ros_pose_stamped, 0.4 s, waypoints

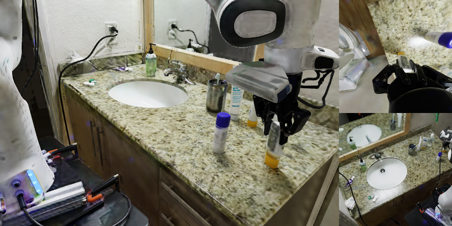R 446 -451 92, 16 -7 -98, 36 93 -1, 43. Camera -89 -585 377, 67 60 -43, 68 -74 2
pose: {position: {x: 0.4456, y: -0.4515, z: 0.0923}, orientation: {x: 0.185, y: 0.979, z: -0.019, w: 0.085}}
gripper: {position: 0.0425}

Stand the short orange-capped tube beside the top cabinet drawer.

pose: {position: {x: 0.4517, y: -0.4557, z: 0.0858}, orientation: {x: 0.178, y: 0.980, z: -0.020, w: 0.087}}
gripper: {position: 0.0032}
